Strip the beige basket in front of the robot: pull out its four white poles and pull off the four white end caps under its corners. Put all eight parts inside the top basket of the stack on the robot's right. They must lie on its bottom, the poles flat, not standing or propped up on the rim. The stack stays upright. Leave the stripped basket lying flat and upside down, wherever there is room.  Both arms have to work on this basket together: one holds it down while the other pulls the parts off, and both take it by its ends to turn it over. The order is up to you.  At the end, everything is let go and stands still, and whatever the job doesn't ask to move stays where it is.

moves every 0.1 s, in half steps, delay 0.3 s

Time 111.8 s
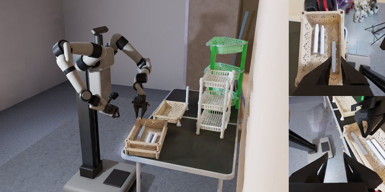C520 R456675631543567560582500442043e388573622 L490679627488583445402501522026e498621734

L501488504493500502500
L501492502
L500494500
L498494499
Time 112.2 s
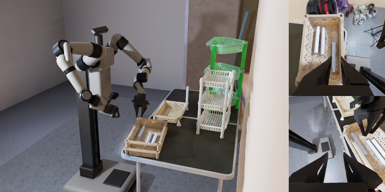C520 R456675631543567560582500442043e388573622 L490677628488580441402501522026e498622737

L498494499
L498494499
hold
hold
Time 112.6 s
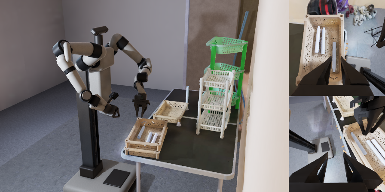C520 R456675631543567560582500442043e388573622 L491677628488580441402501522026e499622738

hold
R519500520 L514500523494494498500
R540500541 L530502548489488495500
R556498553 L546512567489484495500
R557498549499502498500 L548518572491482495500
R553500546 L544510566491484495500
